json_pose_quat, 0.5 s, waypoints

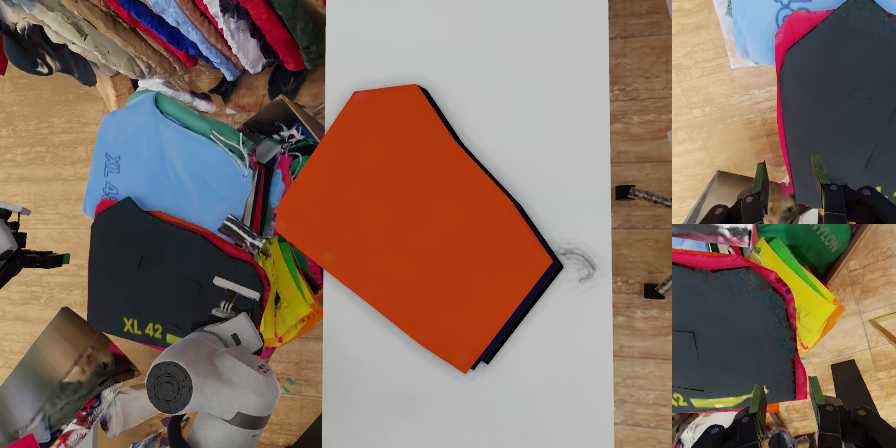R 379 350 140, 5 19 -98, -24 -95 -20, 43. L 514 802 140, 1 0 -100, -10 -99 0, 44. Camera 549 -97 1055, 4 26 -96, 1 -97 -26
{"right": {"position": [0.379, 0.350, 0.140], "rotation": [0.097, -0.987, 0.125, -0.015], "gripper": 0.043}, "left": {"position": [0.514, 0.802, 0.140], "rotation": [0.001, 0.999, -0.050, 0.004], "gripper": 0.044}}

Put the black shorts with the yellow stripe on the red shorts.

{"right": {"position": [0.356, 0.305, 0.252], "rotation": [0.100, -0.987, 0.127, -0.014], "gripper": 0.044}, "left": {"position": [0.511, 0.800, 0.238], "rotation": [0.001, 0.999, -0.049, 0.001]}}
